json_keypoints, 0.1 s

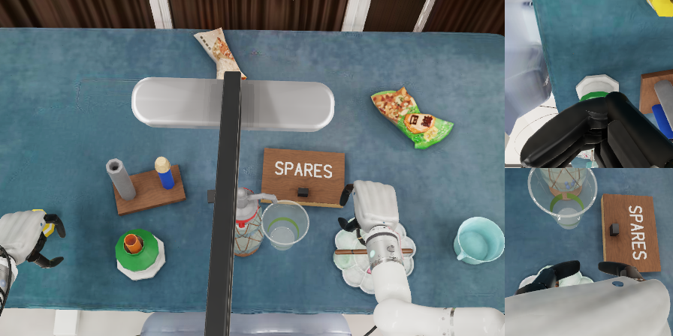R 415 -198 103, 16 48 -86, 99 -10 12, 24, tips 1 101 118, -13 123 146, -18 70 92, -34 75 80, -51 77 69. L 326 345 148, 1 -50 -87, 100 3 0, 38, tips -1 95 122, 17 129 147, 20 69 88, 37 74 78, 53 77 69. Camera 7 -18 1209, 42 0 -91, 0 -100 0
{"right": {"points": [395.8, -255.8, 206.7, 392.5, -195.7, 100.5, 436.5, -200.1, 106.0], "thumb": [1.5, 100.6, 117.8], "index": [-12.7, 123.3, 146.3], "middle": [-17.9, 69.5, 92.4], "ring": [-34.4, 74.7, 80.3], "little": [-50.5, 77.0, 69.2]}, "left": {"points": [325.1, 404.1, 252.0, 355.4, 345.3, 147.7, 297.4, 343.8, 147.9], "thumb": [-0.8, 94.6, 122.2], "index": [16.5, 128.8, 146.6], "middle": [20.5, 68.8, 87.5], "ring": [37.1, 73.7, 77.7], "little": [53.1, 77.5, 69.1]}}

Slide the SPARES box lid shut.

{"right": {"points": [378.4, -280.2, 219.3, 367.7, -220.2, 112.9, 417.9, -223.9, 117.8], "thumb": [1.5, 100.8, 117.5], "index": [-12.6, 122.9, 146.2]}, "left": {"points": [325.0, 404.0, 252.0, 358.5, 345.2, 147.8, 294.4, 343.5, 147.9], "thumb": [-0.9, 95.3, 121.3], "index": [16.5, 128.6, 146.6]}}
